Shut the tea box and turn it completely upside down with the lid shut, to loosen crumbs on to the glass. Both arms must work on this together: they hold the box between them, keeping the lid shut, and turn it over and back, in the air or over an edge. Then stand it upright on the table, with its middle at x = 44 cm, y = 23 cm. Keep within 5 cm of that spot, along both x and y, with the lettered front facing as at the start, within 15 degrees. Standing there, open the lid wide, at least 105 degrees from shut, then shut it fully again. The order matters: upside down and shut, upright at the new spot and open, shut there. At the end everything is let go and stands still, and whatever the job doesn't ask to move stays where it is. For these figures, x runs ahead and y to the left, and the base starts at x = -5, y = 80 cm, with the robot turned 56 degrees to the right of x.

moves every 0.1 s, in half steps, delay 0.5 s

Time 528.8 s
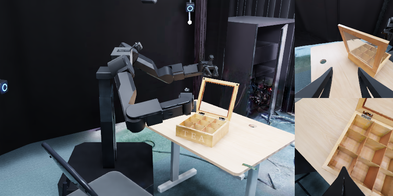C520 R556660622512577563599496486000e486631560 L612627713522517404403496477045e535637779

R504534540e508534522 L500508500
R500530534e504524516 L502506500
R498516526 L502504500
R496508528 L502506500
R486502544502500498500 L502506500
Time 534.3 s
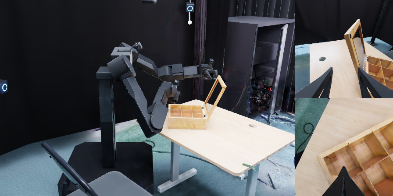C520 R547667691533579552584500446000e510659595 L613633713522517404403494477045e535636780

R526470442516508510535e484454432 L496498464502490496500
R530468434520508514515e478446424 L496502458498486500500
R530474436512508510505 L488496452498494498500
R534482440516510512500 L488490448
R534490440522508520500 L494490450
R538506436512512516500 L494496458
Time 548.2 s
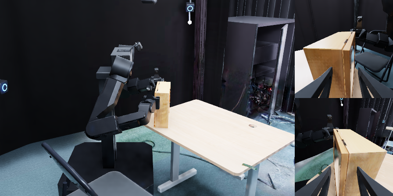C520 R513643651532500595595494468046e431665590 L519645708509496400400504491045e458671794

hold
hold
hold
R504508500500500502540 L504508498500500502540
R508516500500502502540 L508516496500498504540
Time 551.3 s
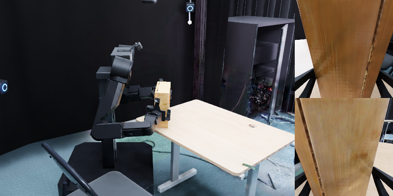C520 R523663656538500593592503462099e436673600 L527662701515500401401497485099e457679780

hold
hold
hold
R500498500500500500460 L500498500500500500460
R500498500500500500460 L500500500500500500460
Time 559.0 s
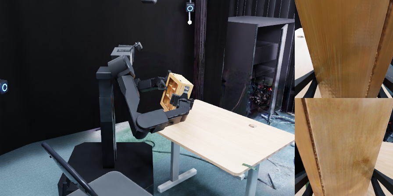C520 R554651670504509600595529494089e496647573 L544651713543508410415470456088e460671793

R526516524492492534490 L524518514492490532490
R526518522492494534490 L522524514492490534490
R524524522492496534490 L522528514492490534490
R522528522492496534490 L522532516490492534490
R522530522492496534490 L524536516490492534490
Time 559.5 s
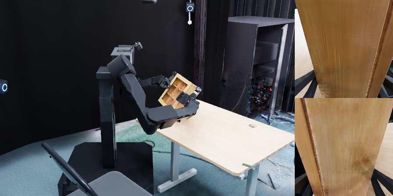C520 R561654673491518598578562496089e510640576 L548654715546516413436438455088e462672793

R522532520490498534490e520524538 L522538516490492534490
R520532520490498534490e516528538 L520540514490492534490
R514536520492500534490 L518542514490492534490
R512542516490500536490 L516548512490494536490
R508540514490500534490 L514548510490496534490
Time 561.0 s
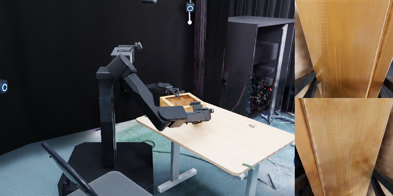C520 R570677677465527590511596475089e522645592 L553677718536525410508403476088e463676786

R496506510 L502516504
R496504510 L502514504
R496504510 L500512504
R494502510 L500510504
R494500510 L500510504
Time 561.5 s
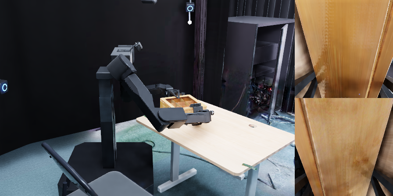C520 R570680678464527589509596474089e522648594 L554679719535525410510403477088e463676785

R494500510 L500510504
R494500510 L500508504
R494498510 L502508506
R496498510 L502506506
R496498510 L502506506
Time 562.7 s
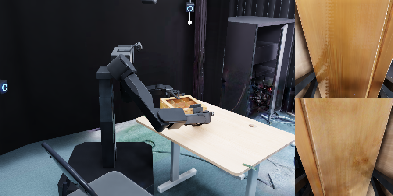C520 R570681678465527590509596475089e521649595 L554680718535525410509403477088e463677785

R496498510 L502504504
R496498510 L502504504
R496494510502500500514 L502502506502498500514
R496492508502500500512 L502498506502498500513
R496492506498498498511 L502498508508498502512
R496498502492498496500 L500498508510498506500
R498498496486498492500 L496502512516500508500
R500498490484498492500 L494504514520502508500
R506498478484508492500 L492502524518510506500
R510496470488516494500 L490502530514518504500
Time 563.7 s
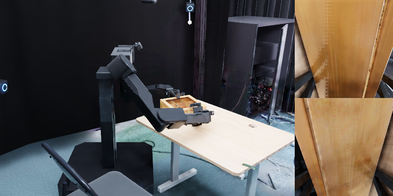C520 R570680678465527590509596475098e522649595 L554680718536526410509404475097e463677785

R514492448492524496500 L490496544508510502500
R522488436496532498500 L492492556
R518482434498536500500 L490478560
R510484438498534502500e440512456 L488466558
R490486458486518494500e454506466 L490476536514518458500
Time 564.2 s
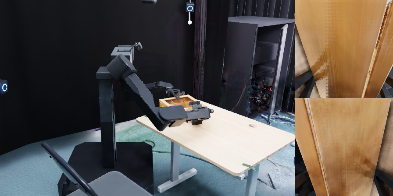C520 R571680680470538587511592464100e521646592 L552680720528539412512408463100e466674789

R478490478474504484500 L494492520528536418500
R466488488468496482500 L494516518532540418500
R468486486466496482500 L496524516532540420500
R470486484466496482500 L504520520532538418500
R468488486468496482500 L506514518530538416500
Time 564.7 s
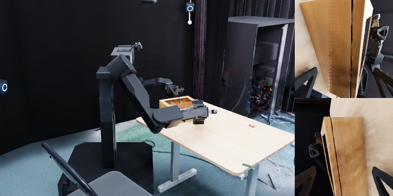C520 R576675671493541591503591459100e515645584 L551675728529539412502408460100e465670796

R468488486466496482500 L514506520530538412500e526508488
R466488488466496484500 L518498520526536414500
R470486488468496482500 L522490516522536412500
R470488488468494482500e512474496 L520484510520536410500
R468490486466496484500e516474500 L526472506514536408500
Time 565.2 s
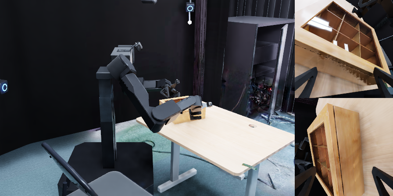C520 R571673670501565576516575436100e514640580 L547676728526540412420458457100e465667799

R468490492468496484500 L502464510528552392500
R466488496468494484500 L476472512544566376500e498360666
R466488500470494486500 L446494500550570392500e494388614
R466488504470492484500 L440498478514548452500
R468490500468492484500 L442490478490532496500
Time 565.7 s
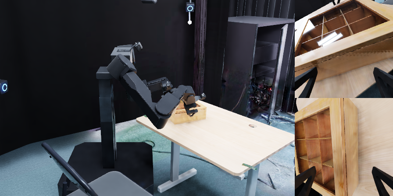C520 R565670669512584554526549417100e519633580 L550680729529541414407535486100e470673789

R464492498468492486500 L454474492484526498500
R468492498468494486500 L456474498486526498500
R476498498480494494500 L472490502494514500500
R488516498492494500500 L476490502494512500500
R498532486 L470484498490516500500
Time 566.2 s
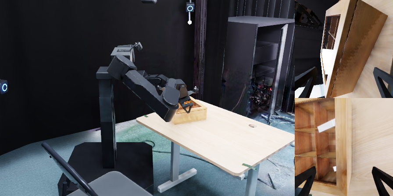C520 R559667668525593528533519407100e529624585 L547674729523537410464589527100e471654811

R498540484498504504500 L472486498492514502500
R500532482496506504500 L482492502496508502500
R506520478496508502500 L484492504496508500500
R508512480496506500500 L482490504494508500500
R506512480496506502500 L484492504496508502500
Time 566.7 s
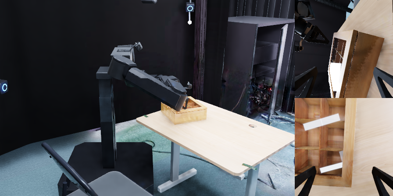C520 R554665671533593515539501408100e539615595 L539669726506526404472593524100e470653813

R506512480496506502500 L484494504496508502500
R506512480496506502500 L486490504496508500500
R504510482496504502500 L488490504496506500500
R502508486 L490492504496504500500
R502504494 L494494504
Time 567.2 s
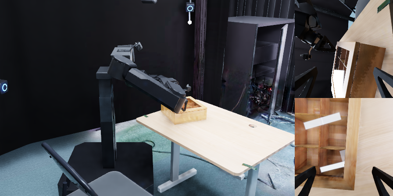C520 R553668671532593516539502408100e538618594 L535666724497521402475595521100e470653813

L496496506
L496498506
L496498506
L496498506
L496498506
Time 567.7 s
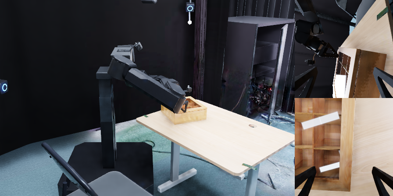C520 R554670669532594513537501407100e538617594 L532665724492517402477595519100e470652813

L496500506
L498498504
hold
hold
hold
hold
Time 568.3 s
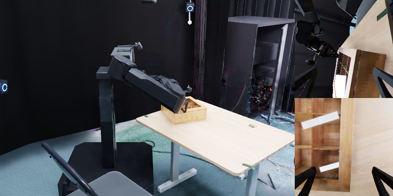C520 R554670669532594513537501407100e538618594 L532665724491517402476595519100e470652813

R500506498500506500460 L504498500502502500460
R502514496502510500460 L506498498502504500460
R500518502502504500460 L510496498500504500461
R500514504500502500460 L516496500500504498481
R500512500500502500460 L518498500
R498514500498500502468 L518502500
R500506498498494504478 L508502494502496500500
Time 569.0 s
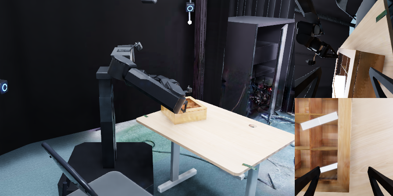C520 R554670668532594512535500406075e538618594 L531665724490517402475595519075e470652814

R506500496498488506478 L502500486502490500500
R518492494496482508478 L488498474500482500500
R526484492496478508490 L476494466498478498500
R536478494494476508490 L468494458496474500500
R542472498494472508490 L470490452496470498500
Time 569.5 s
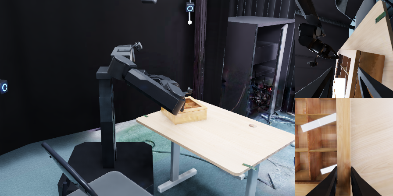C520 R555671668533593513534501406023e537619593 L532664724488517402476595520044e471652813

R548466504496470506490 L470488450494472498500
R550464506496472504490 L472488450494472498500
R554462508496474502490e518438512 L482490450498468498500
R554462514496472502490e524434522 L484490450498470498500e462538456
R550466512494474498490 L486486452494476496500e472532460
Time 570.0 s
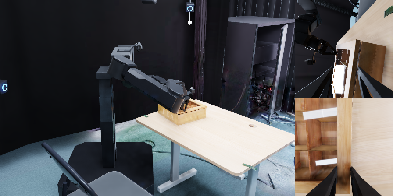C520 R558671668522597515554501416023e535614589 L530665718509520402472595517044e463654811

R540472520496480500490 L484494458496480498500
R524476518498488500490 L502496464498490500500
R514480516e512464518 L514494468
R508484514e510462514 L526494478
R506480514 L530494484
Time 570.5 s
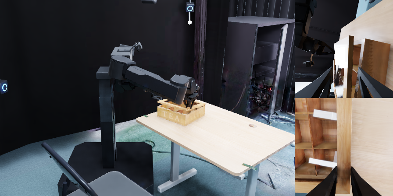C520 R568666668510599513577501436023e538602589 L526664707539519410470595507044e452663802

R506484512 L518502490
R504484512 L518500492
R504484512 L520498490498498502500
R504486512e506472510 L522494488
R504490508e506470510 L522496488
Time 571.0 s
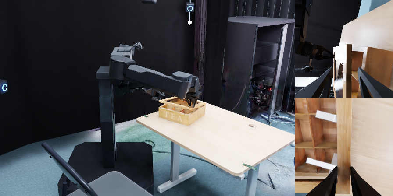C520 R570665669507599512580502440023e540597592 L526664701543518411469595505044e452668797

R502492502 L522498488498498502500
L516496490
L512498494e516502500
L508502496e514498504
L508504498
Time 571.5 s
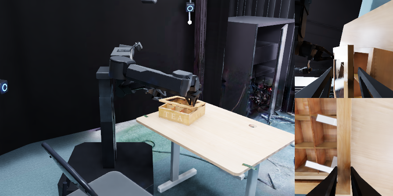C520 R571663670508599513580501440023e540595593 L529663699543518412469595504045e455670795

L510504502
L510504500
L508502500
hold
hold
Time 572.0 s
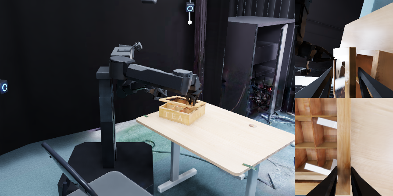C520 R571663671509599513581501441023e541593594 L530662698543517411468595502045e458671794

hold
hold
R500482500500500500538 L498496496
R500464500500500500538 L498492492500500504500
R516450490500500498532 L498484494496500506500
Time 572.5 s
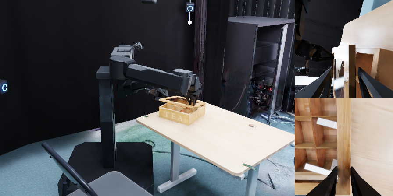C520 R571663671509599513580501441023e541592594 L531663698543517412468595503045e459671794

R524454480500500500511 L502468496492498502500
R544470460 L506460500490494502500
R564482446500506500500e486476484 L506448502488494504500
R570490442500508502500e490478488 L508444502490492504500
R546498456498508500500 L506454502492494498500
R544508458498508502500 L510450506488492500500e510504492
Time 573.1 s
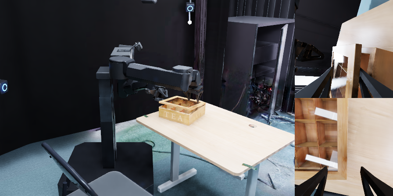C520 R573655671510599513582500442059e540588594 L531665698543521412462593504045e459671793

R548512452 L514446512488490510500e514508488
R566510442498510502500 L518438518490488508500
R558510446498510502500 L524424524484484510500
R548512454498506502500 L528424530480480516500
R528512472500506502500e504490510 L536424538480478514500
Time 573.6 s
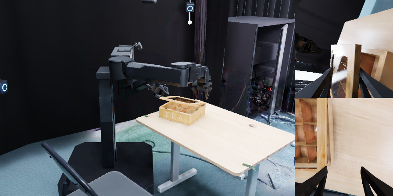C520 R584649663510598514582499443059e538583591 L532659699546520414454589497045e460674790

R512514484500506504500e504488508 L538432542482480516500e534494508
R500510490 L540444548482480520500e532482526
R500512496 L544456554484480520500
R498510500 L544464558484478520500
R498510500 L546468560484478522500
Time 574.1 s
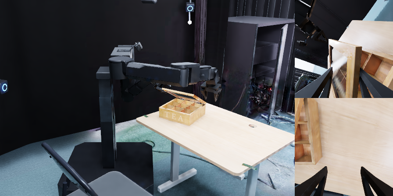C520 R596648653511598514581500442059e538583591 L536646704552520417439577481045e465676786

R498510500e504490508 L546472562482480522500
R498508500e504486510 L546476562482480520500
L544484562480478522500
R504494502 L544486562480480522500
R502496502 L542492562480480520500
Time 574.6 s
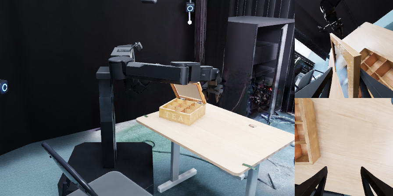C520 R597649652510598514580500440059e538581592 L545634714561517422430558458045e471673790

L544496566480478520500
L542502564478480520500
L538506560480482518500
L526506542486488512500
L520508534490490510500
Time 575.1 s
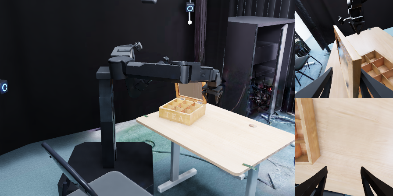C520 R597651651509599513580501440059e538580593 L555629727569517429429533438045e472670794

Re502486506 L518508534488490510500
Re502486506 L518508534488490510500
L516508528488492508500
L510506520492494506500
L508506516492494506500
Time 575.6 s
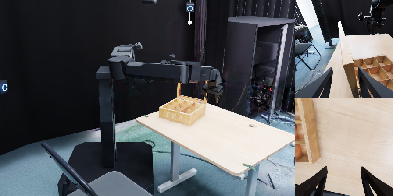C520 R597650651509599513580500440059e538579593 L564630740575517437435511425045e472670795

L506504514492496504500
L504504514492498504500
L506506514492496504500
L506506516492496504500
L504504510494496502500
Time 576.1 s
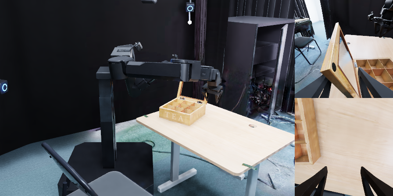C520 R597650652509599513580501440059e539578594 L568631746578518440439501421045e471670795

L502502508
hold
L500502504
hold
L500502504
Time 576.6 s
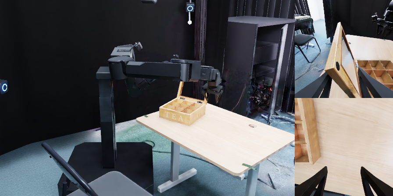C520 R597650652509599514580501440059e539578594 L569632748579518441440496420045e471670795

hold
hold
hold
hold
L492494488506502496500
L484488476510504492500
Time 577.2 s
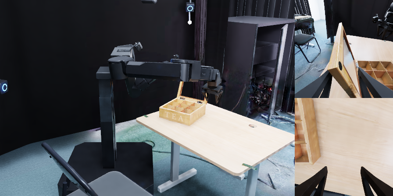C520 R597650652509599514580501440059e539578594 L569632748579517441441496419045e471670794

L468480452518512486500
L456476436524520482500
L450478428524524480500
L452484434526522478500
L454490438526520478500
L454494438524520478500
L452500438522522478500
